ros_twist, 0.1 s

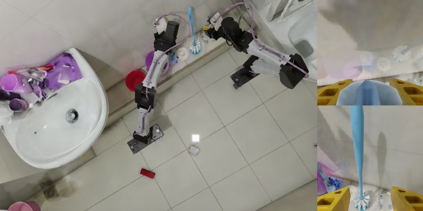R 304 -274 423, 84 21 -49, 25 -97 0, 44. L 422 -58 400, 70 -8 -71, -14 -99 -2, 38. Camera -105 62 1665, 16 8 -98, -53 -83 -16

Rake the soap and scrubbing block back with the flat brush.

right_twist: {linear: {x: 0.000, y: 0.000, z: 0.000}, angular: {x: 0.00, y: 0.00, z: 0.00}}
right_gripper: {position: 0.045}
left_twist: {linear: {x: 0.019, y: 0.013, z: -0.043}, angular: {x: -0.01, y: 0.05, z: 0.04}}
left_gripper: {position: 0.000}
